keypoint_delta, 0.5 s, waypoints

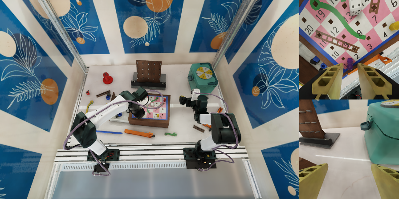R 270 883 532, -21 42 88, 98 13 17, 93. L -77 839 379, 12 98 13, 71 0 -71, 30. Camera 973, -1 87 50, 100 1 0

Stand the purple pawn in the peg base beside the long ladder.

R500500500500500500500500500 L502504503494501500500501494
